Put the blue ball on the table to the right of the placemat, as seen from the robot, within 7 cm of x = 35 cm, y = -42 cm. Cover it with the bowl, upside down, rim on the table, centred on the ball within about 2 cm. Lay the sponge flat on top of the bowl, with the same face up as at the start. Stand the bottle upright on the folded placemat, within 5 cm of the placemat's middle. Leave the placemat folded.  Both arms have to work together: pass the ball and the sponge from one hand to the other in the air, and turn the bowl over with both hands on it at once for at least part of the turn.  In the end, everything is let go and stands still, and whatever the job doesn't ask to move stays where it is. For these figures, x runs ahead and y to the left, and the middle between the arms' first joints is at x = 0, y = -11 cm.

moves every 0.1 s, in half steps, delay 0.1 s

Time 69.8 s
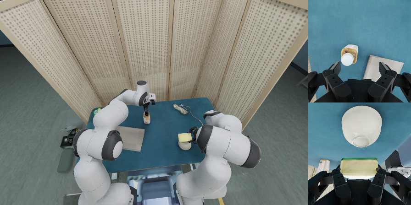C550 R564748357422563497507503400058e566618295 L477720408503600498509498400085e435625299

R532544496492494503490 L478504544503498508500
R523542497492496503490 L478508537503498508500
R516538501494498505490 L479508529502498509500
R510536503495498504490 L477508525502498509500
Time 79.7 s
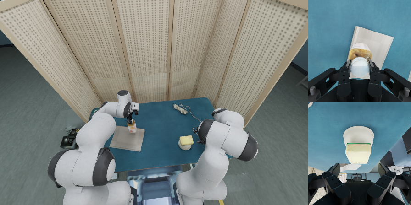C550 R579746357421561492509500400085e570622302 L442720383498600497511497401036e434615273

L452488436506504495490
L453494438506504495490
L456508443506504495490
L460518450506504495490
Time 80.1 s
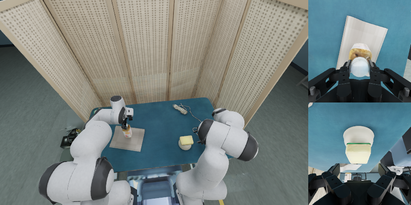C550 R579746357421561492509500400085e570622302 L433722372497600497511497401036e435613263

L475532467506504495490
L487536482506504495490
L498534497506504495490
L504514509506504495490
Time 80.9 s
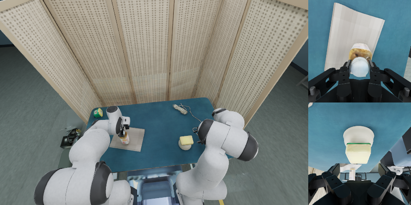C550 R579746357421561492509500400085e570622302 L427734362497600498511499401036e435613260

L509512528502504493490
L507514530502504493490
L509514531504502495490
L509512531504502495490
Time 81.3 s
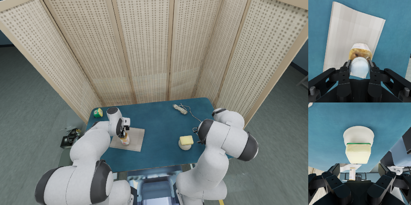C550 R579746357421561492509500400085e570622302 L427737362498600498511499401036e435613261

L507506530502502496490
L509504528
L509504528
L509504528
L509504528
L509504528
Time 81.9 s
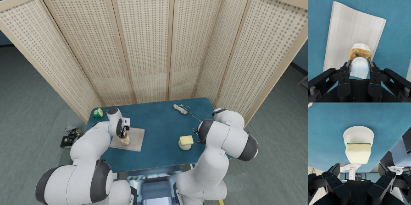C550 R579746357421561492509500400085e570622302 L427737362498600499511499401036e435613262

L509504528
L508504524
L506504518
L506504511
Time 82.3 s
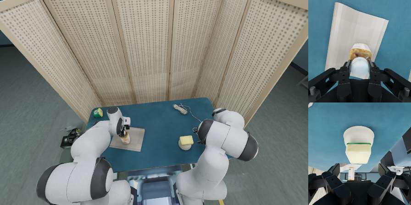C550 R579746358421561493509500400085e570622302 L427737365498600500511500401036e434613263

L504504502
L505504496
L504504495
L502504493
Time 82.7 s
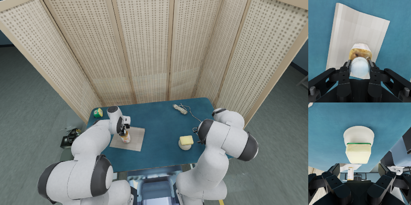C550 R579746358421561493509500400085e570622302 L427737366499600500510500401036e434613265

L502504493
L502504493499502498540
L502504493499502498540
L502478493499500498540
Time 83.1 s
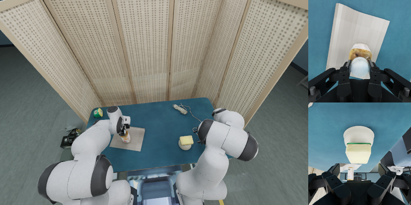C550 R579746358421561493509500400085e570622302 L427738366499600500510500400040e434613265

L502450493500500500540
L498404494500500500528
L497366490500500503516
L495378484
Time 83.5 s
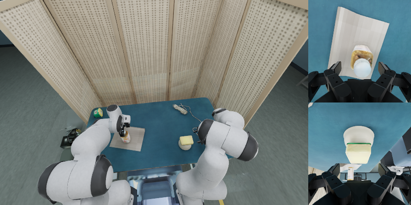C550 R579746358421561493509500400085e570622302 L429734368501600499510499400083e434613264

L493408478
L491446472
L493474470
L493484470
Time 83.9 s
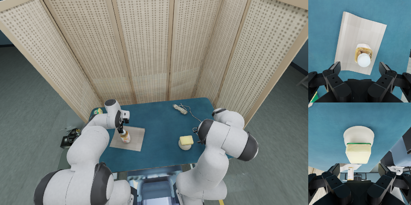C550 R579746358421561493509500400085e570622302 L429722369500600501509501400085e436613258

L492486476
L493486480
L495488486
L498492491
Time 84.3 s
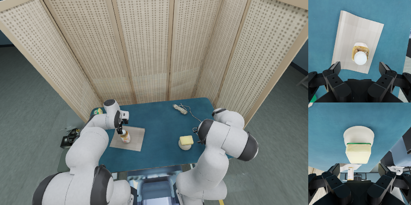C550 R579746358421561493509500400085e570622302 L428721366500600499510499400085e436613256

L502498496
L503502500
L502504503
L501504504
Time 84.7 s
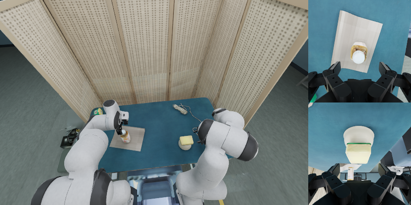C550 R579746358421561493509500400085e570622302 L428720365499600500510500400085e437613254

L499504506
L499504506
L499504506
L499504506
L499504506
L499504506
L499504506
L499504506
L499504506
L499502506
L499502506
L499500506
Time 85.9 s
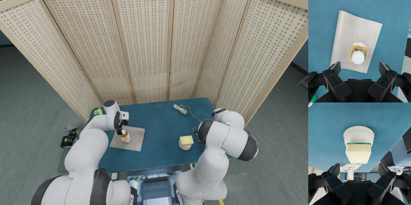C550 R579746358421561493509500400085e570622302 L428721365500600500510500400085e437613254

L499498506
L499496506
L498496504
hold
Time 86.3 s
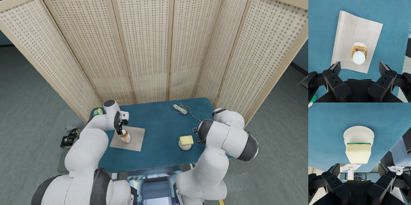C550 R579746358421561493509500400085e570622302 L428721365500600500510500400085e436613254

hold
hold
hold
hold
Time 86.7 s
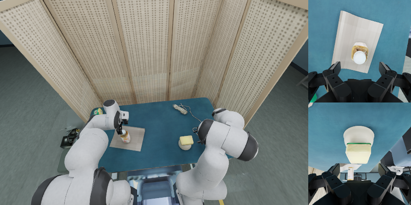C550 R579746358421561493509500400085e570622302 L428720366500600500510500400085e436613255

hold
hold
hold
hold
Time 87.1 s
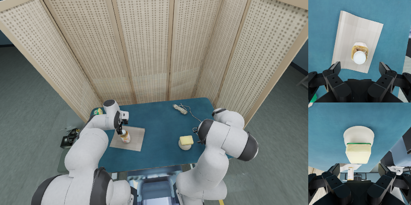C550 R579746358421561493509500400085e570622302 L428720366500600500510500400085e436613255

hold
hold
hold
hold
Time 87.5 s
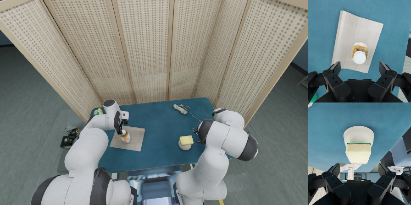C550 R579746358421561493509500400085e570622302 L428720366499600500510500400085e436613255

done
